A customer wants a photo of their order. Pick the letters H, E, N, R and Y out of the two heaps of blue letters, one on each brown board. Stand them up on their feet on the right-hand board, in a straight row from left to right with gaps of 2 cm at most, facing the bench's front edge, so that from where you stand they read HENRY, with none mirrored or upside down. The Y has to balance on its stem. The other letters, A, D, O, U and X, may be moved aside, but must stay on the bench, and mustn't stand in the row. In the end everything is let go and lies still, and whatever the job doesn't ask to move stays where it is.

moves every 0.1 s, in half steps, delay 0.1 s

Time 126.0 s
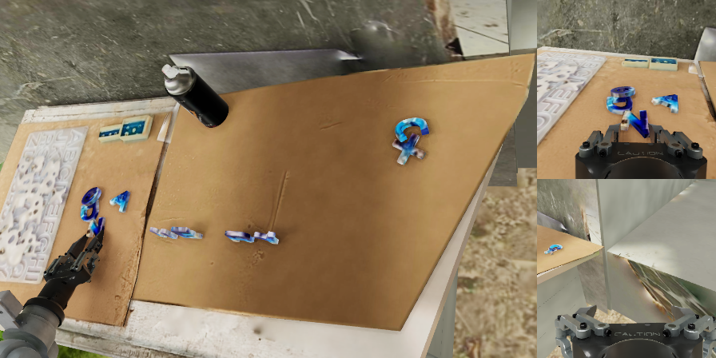C555 R592621265474558577594498533102e543571148 L320674329498547588600500502039e327581192

L500448498
L506438506503514514490
L515444511506526524490
L518458505506528526490
L520460503506528526490
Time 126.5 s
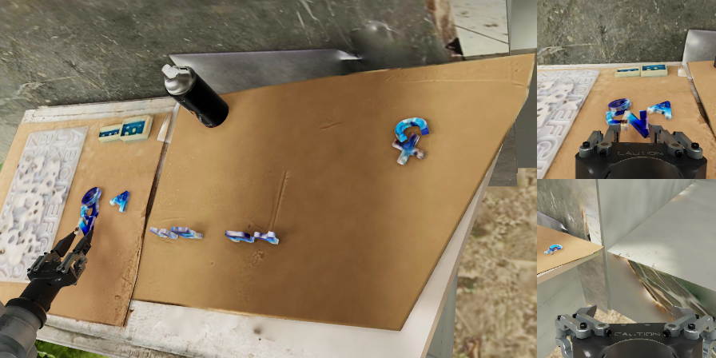C555 R592621265474558577594498533102e543571148 L321665327503548588599512490039e323573190

L522460501504528526490
L524460502504528526490
L528464502506528526490
L530468502506528524490
L534472500504528524490
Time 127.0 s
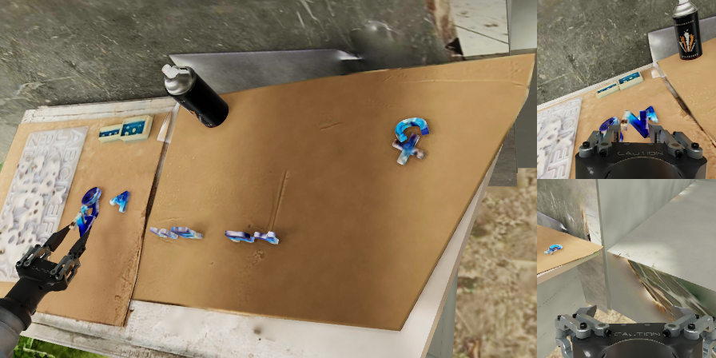C555 R592621265474558577594498533102e543571148 L326658325513547587587536467039e317563192

L534474500504528526490
L538478498504528526490
L538480498504528526490
L540482499504528524490
L540484497506528524490
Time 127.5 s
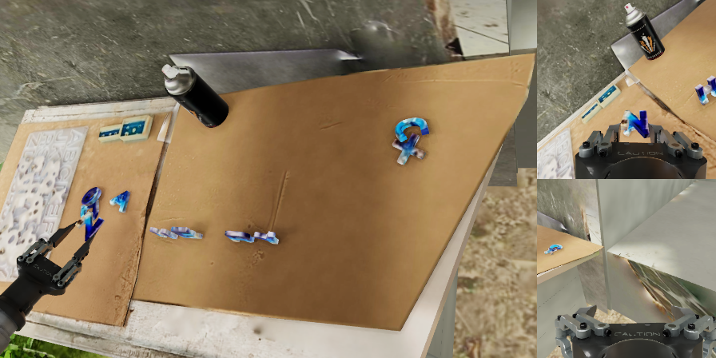C555 R592621265474558577594498533102e543571148 L334655323523550584565556449038e313555194

L540486497506528524490
L540486497504528524490
L540486499504528526490
L540488497504528526490
L542488497504528524490
